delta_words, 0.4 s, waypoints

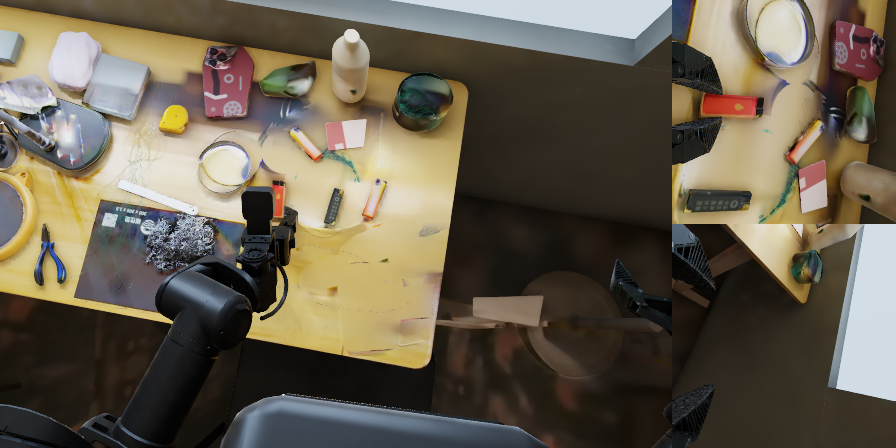R 496 764 111, -18 59 79, 97 -1 23, 95. L -118 913 206, 1 79 62, 100 0 -2, 26. Camera 928, 0 98 19, 100 0 0

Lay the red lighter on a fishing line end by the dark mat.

L left 6 up 31 near 33 cw 11 close 26
